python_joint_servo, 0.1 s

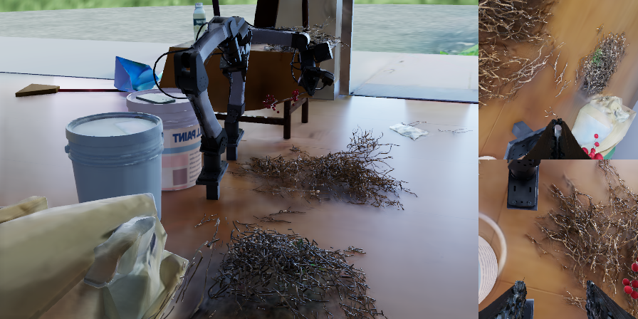R joints 66 62 89 -86 -7 -25, 66 -22 398, 9 50 -86, 99 1 11, 44. L joints -5 95 90 -68 46 -34, 337 74 332, 14 -73 -67, 31 -61 73, 3. Camera 388 -2210 820, -14 94 -32, 99 14 -1
right.servo_j([1.147, 1.086, 1.545, -1.505, -0.122, -0.436])
right.gripper.move(0.044)
left.servo_j([-0.082, 1.662, 1.575, -1.184, 0.806, -0.598])
left.gripper.move(0.003)

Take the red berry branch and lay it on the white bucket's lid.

right.servo_j([0.965, 1.072, 1.512, -1.511, -0.224, -0.559])
right.gripper.move(0.030)
left.gripper.move(0.000)
